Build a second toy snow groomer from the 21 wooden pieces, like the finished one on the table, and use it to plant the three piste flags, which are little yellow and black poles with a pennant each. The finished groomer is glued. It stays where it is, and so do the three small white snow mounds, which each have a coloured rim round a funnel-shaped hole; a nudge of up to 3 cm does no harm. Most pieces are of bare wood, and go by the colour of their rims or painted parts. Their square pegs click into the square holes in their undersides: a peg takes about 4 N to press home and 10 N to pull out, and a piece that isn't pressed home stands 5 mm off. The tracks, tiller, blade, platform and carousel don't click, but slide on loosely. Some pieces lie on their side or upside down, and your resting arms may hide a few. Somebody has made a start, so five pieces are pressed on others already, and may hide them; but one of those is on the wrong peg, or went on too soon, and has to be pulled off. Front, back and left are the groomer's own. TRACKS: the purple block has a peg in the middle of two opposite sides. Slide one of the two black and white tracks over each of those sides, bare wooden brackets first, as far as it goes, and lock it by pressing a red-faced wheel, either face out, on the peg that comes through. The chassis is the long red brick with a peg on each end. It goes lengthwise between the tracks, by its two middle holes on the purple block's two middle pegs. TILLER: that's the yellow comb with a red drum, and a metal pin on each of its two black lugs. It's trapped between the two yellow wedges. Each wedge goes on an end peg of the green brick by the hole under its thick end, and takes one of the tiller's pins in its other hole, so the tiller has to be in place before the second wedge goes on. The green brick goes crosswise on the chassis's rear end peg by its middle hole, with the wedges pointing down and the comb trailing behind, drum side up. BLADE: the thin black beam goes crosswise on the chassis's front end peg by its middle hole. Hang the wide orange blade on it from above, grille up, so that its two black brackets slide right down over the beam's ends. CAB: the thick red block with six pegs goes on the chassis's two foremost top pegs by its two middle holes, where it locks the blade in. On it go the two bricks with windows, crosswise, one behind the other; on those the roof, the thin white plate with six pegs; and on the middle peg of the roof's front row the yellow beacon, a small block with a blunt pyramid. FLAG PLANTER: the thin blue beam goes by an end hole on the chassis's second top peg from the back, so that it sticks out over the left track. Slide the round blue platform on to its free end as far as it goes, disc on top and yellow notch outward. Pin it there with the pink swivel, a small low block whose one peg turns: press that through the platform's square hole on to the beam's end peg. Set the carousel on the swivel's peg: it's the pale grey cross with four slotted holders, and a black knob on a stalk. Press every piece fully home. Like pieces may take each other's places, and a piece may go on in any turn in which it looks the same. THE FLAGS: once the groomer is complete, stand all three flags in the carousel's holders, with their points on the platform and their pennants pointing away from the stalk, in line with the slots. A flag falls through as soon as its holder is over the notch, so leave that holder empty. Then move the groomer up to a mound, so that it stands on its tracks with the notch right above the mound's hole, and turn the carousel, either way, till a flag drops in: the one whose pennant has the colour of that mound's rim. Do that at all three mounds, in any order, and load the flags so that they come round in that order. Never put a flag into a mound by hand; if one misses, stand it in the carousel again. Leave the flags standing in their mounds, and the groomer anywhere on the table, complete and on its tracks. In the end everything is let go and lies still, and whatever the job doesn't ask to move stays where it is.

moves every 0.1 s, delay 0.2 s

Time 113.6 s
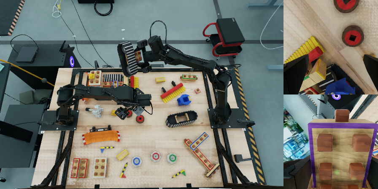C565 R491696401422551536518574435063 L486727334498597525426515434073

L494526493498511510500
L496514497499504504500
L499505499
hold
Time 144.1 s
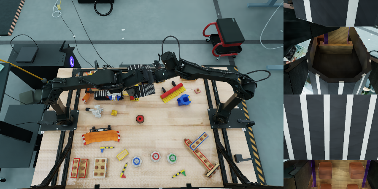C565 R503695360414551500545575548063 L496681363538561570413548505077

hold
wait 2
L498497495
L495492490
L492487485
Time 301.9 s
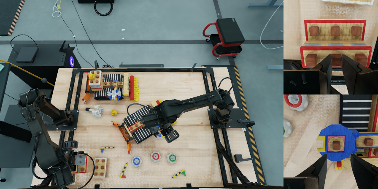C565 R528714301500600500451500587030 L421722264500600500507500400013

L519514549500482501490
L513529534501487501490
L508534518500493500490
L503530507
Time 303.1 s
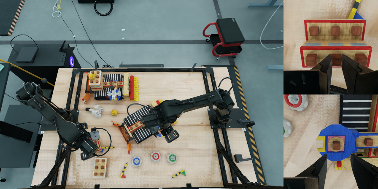C565 R528714301500600500451500587030 L430734286498600501535501406013

L500504499
L499508500
L499508500
L499507501
L500505501
L500503501
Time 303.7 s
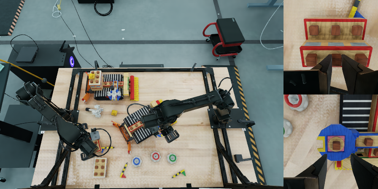C565 R528714301500600500451500587030 L430736286499600500534500406013

hold
L499502501
L499502501
hold
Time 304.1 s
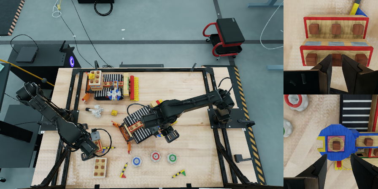C565 R528714301500600500451500587030 L430737286499600500534500406013

L500502501
L500501501500500500518
L499501501500500501518
L499502501501500501515
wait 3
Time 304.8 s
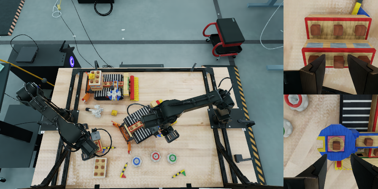C565 R528714301500600500451500587030 L430738286498600500534501406029

hold
L500492500
L501484500
L501473500
L500466500
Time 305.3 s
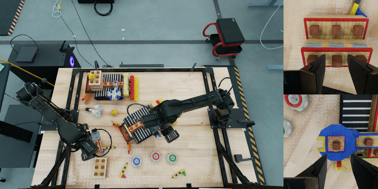C565 R528714301500600500451500587030 L431735286498600500534501406029

L500478500
L500493500
hold
hold
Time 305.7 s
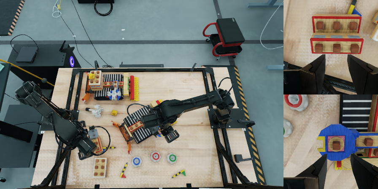C565 R528714301500600500451500587030 L431726286498600500535501406029

hold
hold
L504493493497490500540
L509485486495480500540
L513488480494471500537
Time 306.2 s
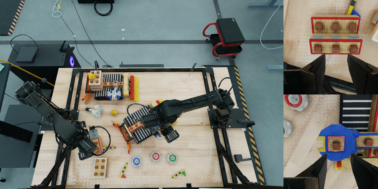C565 R528714301500600500451500587030 L431726285498600500536501407036

L515496477493468501518
L516501476492466503508
L517502476492465504500
L517503476492466505500
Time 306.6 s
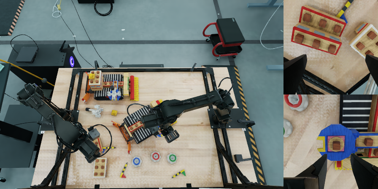C565 R528714301500600500451500587030 L437723276499600490573494432079

L517503476492467505500
L517505475492467506500
L517507475492467507500
L513511480494475505500
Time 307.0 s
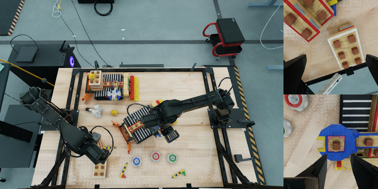C565 R528714301500600500451500587030 L443725267499598480596495473079

L508515485496484504500
L503510492499494502500
L501503498
L500499500
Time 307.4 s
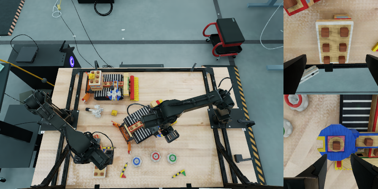C565 R528714301500600500451500587030 L446729261500597475600500498079

hold
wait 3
L501511497
L501522494
L501527493500499500500
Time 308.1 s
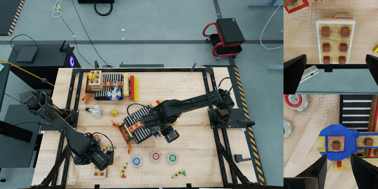C565 R528714301500600500451500587030 L447731260499597474600500498079

L500526493
L500522494
L500518495
L500514497
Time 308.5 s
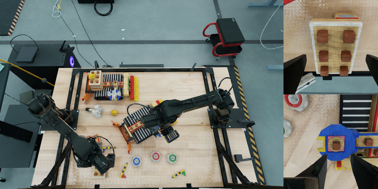C565 R528714301500600500451500587030 L447741257499597474600500499079

L500511498
L500505499
L500502500
L500501500500500500460
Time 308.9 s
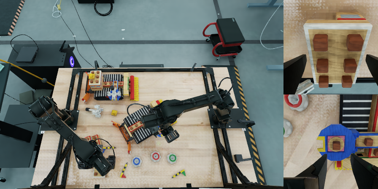C565 R528714301500600500451500587030 L447745256500597474600500499079

L500501500500500500460
L500501500500500500460
L500501500500500500460
L500500500500500500460
